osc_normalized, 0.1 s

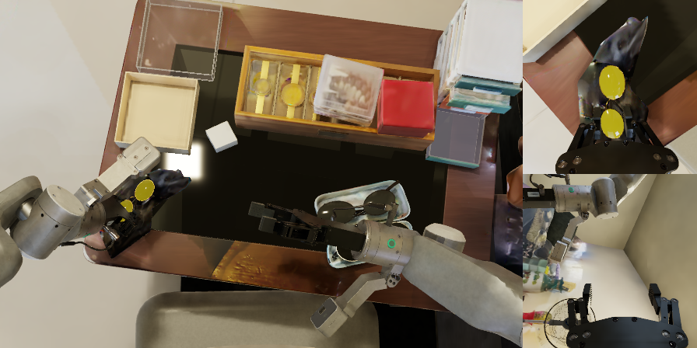R 280 -17 252, 20 94 27, -38 -18 91, 69. L 329 209 33, 21 -21 -95, -70 -71 0, 26. Camera 159 -9 1157, 19 0 -98, -2 -100 0

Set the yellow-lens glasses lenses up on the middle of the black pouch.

[0.000, 0.000, 0.000, 0.000, 0.000, 0.000, -0.99, -0.006, 0.001, -0.011, -0.009, 0.012, 0.000, -0.13]
